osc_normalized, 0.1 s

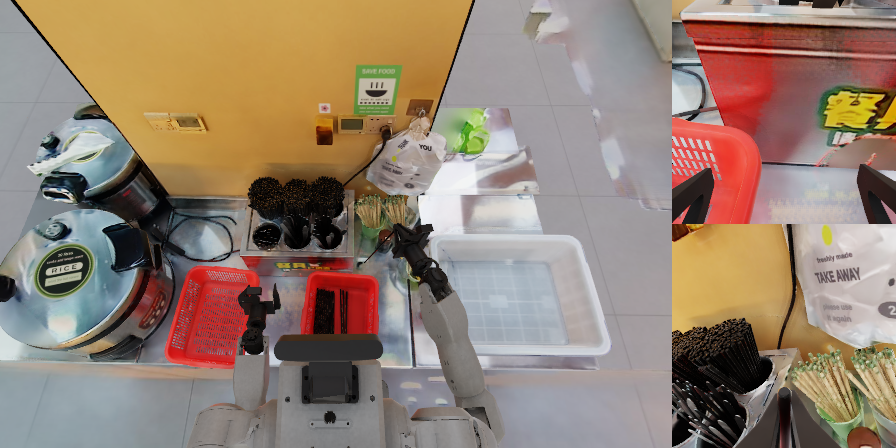R 561 -199 386, 91 38 -18, 28 -87 -39, 6. L 438 251 164, 92 2 -38, 2 -100 1, 89. Camera 62 -15 1444, 44 0 -90, -1 -100 -1

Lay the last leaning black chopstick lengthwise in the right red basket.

[-0.048, 0.015, -0.074, -0.018, 0.057, -0.004, 1.00, 0.000, 0.000, 0.000, 0.000, 0.000, 0.000, -0.97]
